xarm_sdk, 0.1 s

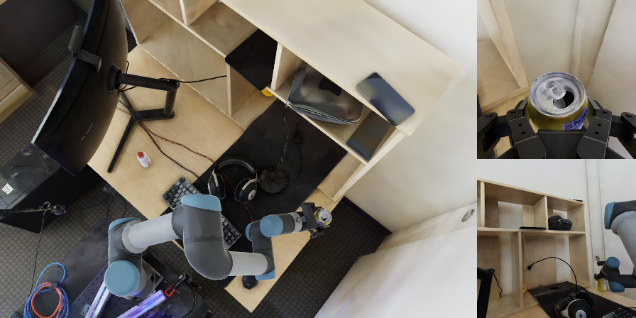R 645 -433 90, 65 -50 -57, -60 -80 0, 63. Camera 217 -341 1644, 25 20 -95, 62 -78 0
arm.set_servo_cartesian([644.9, -432.7, 89.8, 179.8, -55.1, -36.9])
arm.set_gripper_position(629)

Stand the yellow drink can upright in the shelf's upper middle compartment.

arm.set_servo_cartesian([644.9, -432.8, 96.0, 179.8, -55.0, -36.9])
arm.set_gripper_position(626)
